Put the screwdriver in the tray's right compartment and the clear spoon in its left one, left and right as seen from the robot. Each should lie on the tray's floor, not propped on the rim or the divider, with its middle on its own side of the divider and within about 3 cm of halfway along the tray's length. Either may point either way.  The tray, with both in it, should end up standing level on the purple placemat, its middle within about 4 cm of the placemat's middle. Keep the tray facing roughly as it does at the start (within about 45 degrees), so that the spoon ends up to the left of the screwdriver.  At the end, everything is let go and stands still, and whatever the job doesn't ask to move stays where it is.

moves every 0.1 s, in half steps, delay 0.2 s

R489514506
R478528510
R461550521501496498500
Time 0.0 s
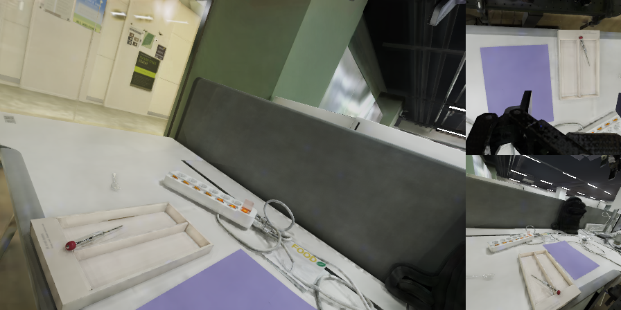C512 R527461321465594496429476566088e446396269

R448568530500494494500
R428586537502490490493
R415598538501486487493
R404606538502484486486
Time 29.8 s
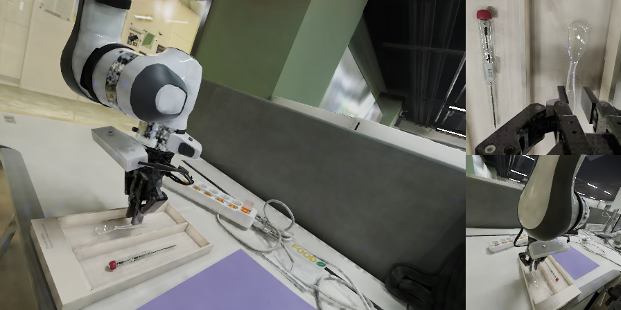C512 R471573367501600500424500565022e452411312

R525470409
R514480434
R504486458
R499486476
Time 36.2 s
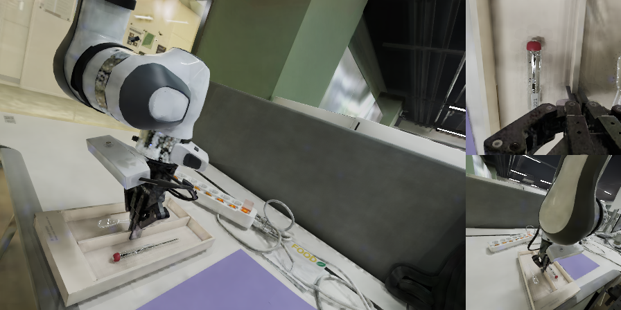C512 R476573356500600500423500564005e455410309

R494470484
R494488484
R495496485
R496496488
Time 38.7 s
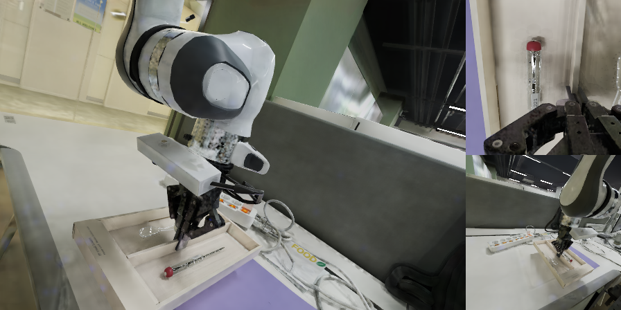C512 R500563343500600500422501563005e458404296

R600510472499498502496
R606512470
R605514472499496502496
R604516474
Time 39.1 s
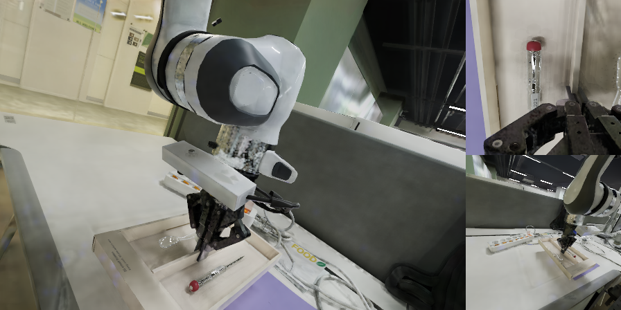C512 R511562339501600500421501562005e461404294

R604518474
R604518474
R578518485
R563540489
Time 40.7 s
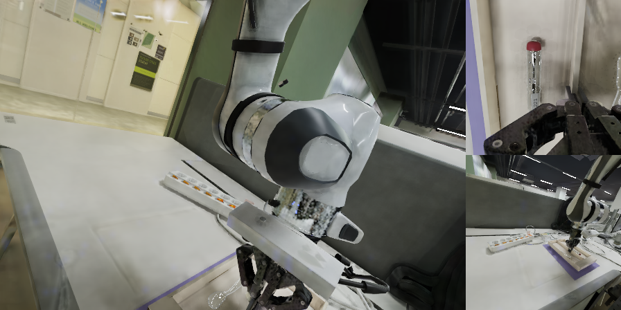C512 R536572328499600497420501560005e478414298

R514530512
R514524512
R514520512506500500496
R512520512506500500496
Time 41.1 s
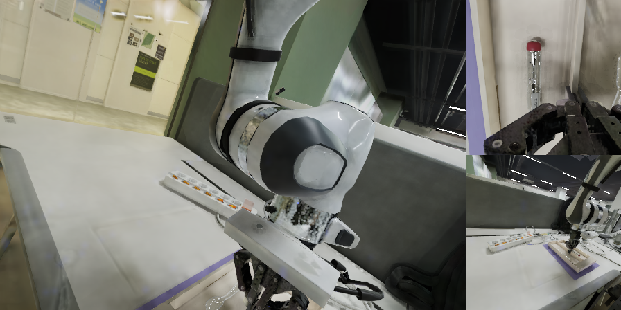C512 R536574328500600497420502560005e479416299

R511520511
R510520508
R508516506
R505510504
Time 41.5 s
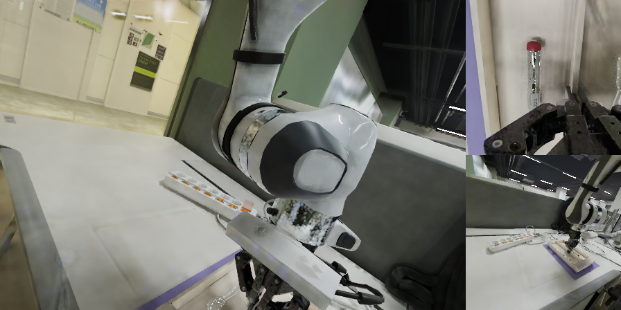C512 R537575329500600499420500560005e480416299

R501504503
hold
hold
hold
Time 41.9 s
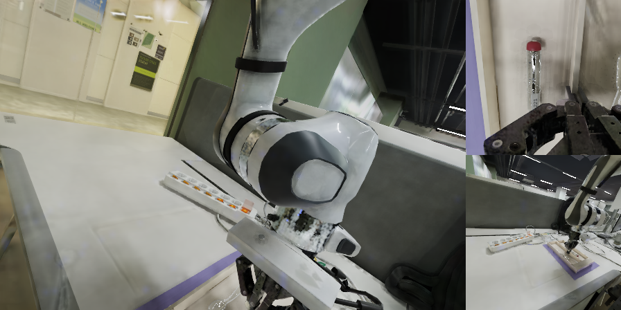C512 R538577330500600500420500560005e482418299

R497498501500500500518
R497498501500500500518
R497496501500500500517
R498496499500502500507
R499480497
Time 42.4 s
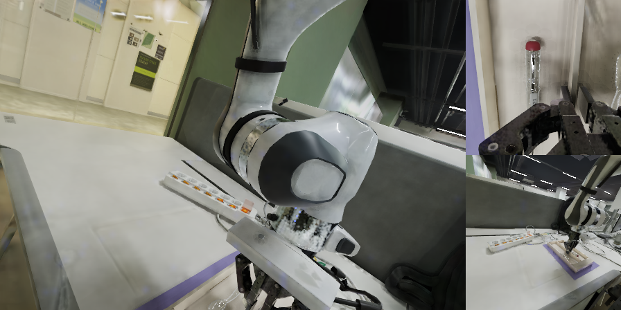C512 R538577330500600500420500560019e482418299

R499466497
R499438497
R497414497
R494396493497500501509
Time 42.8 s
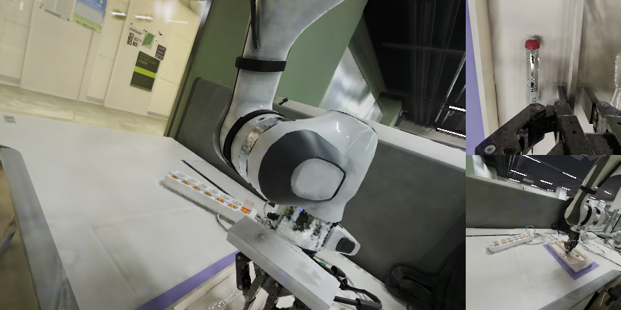C512 R538576331500600500420500560022e482417299

R490386487497500501509
R485394483496500500513
R480408481496500500505
R476438479
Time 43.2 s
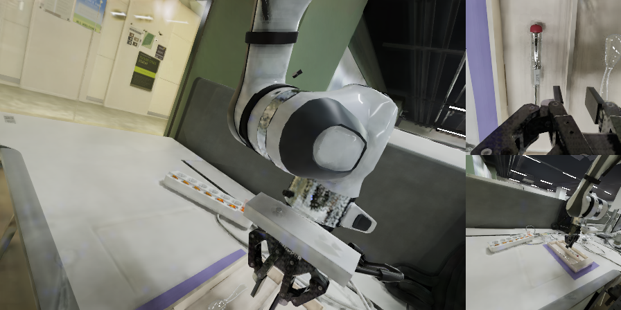C512 R541563333500600502420499560032e476411295

R477462477493500501500
R479478478493500501500
R481486479493502501500
R484488480493502501500
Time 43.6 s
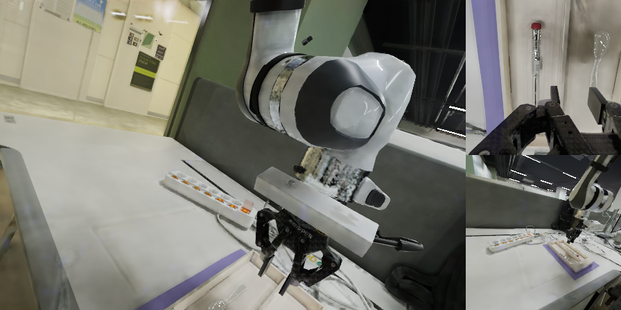C512 R540557333500600503420499559037e471407292

R484488480494502500500
R486486486
R489488491
R493490495
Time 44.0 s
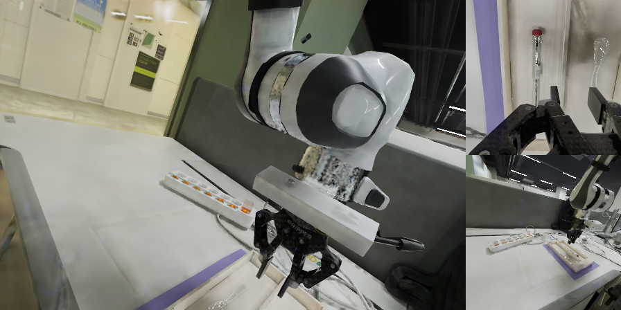C512 R539557331500600501419499559037e470407292

R498494499
hold
R502504501
R502506501
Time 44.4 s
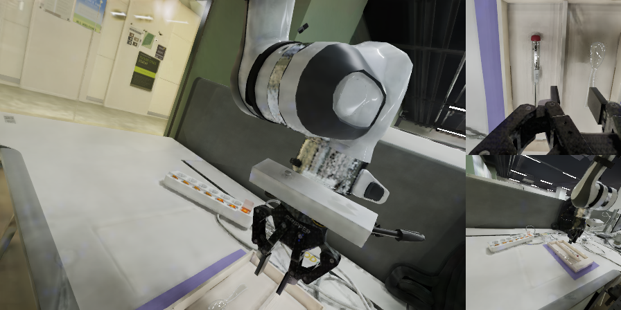C512 R538555330500600500420500560037e468406290

R502506501
R504504502
R504504502
R504504502
R504504502
R504504502
R504504502
R504504502
R504504502
R506502502
R506502502
R506500502
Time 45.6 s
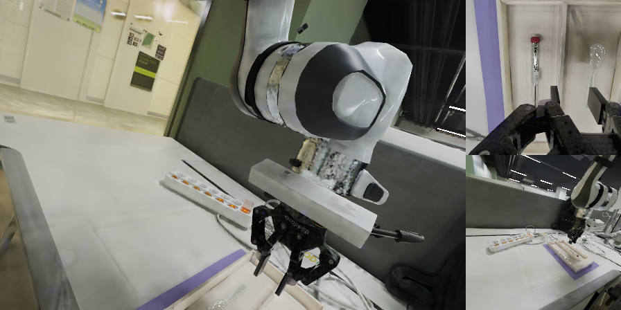C512 R537555330500600500420500560037e468406290

R506500502
hold
hold
hold
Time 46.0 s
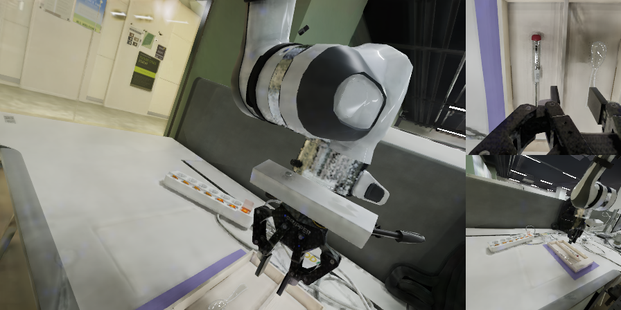C512 R538556330500600500420500560037e469406291

done
